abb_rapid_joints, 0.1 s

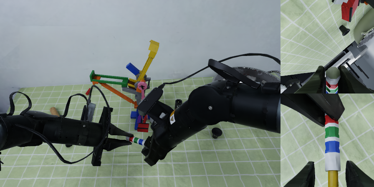R joints 46 91 -62 19 40 -23, 229 14 147, 13 46 -88, 85 -51 -14, 29. L joints -9 89 -37 -82 54 -4, 260 76 137, 17 -83 -53, 75 -24 62, 14. Camera 13 14 547, 71 4 -70, 0 -100 -7
T_ROB_R: MoveAbsJ [46.3,91.3,-62.0,19.3,40.3,-23.2], vmax, fine, tool0;
T_ROB_R: g_MoveTo 29.4;
T_ROB_L: MoveAbsJ [-8.6,89.2,-37.2,-82.2,54.4,-4.0], vmax, fine, tool0;
T_ROB_L: g_MoveTo 13.5;

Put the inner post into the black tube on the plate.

T_ROB_R: MoveAbsJ [46.5,91.2,-62.5,18.3,38.7,-22.4], vmax, fine, tool0;
T_ROB_R: g_MoveTo 30.1;
T_ROB_L: g_MoveTo 0.0;
